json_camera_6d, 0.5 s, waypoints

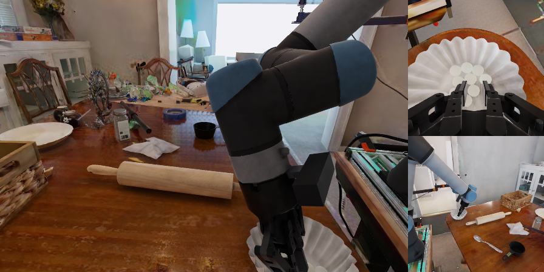R 136 194 320, 34 93 12, -58 31 -75, 24. Camera 329, 3 -92 -40
{"arm": {"position": [0.136, 0.194, 0.320], "rotation": [0.739, -0.185, -0.648, -0.582, 0.310, -0.752], "gripper": 0.024}}

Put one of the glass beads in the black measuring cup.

{"arm": {"position": [0.136, 0.195, 0.320], "rotation": [0.739, -0.185, -0.648, -0.582, 0.310, -0.752], "gripper": 0.000}}
